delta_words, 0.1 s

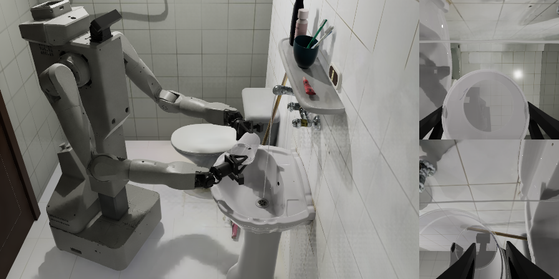R 159 1093 1431, 85 -5 53, 2 100 6, 32. L 187 1056 1538, 30 -1 -95, 1 -100 1, 86. Camera 1368, 0 56 83, 100 0 0

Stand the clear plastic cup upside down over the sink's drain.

R left 30 down 4 near 21 tipaway 0 open 1 L right 3 down 2 tipaway 2 tipright 1 close 7
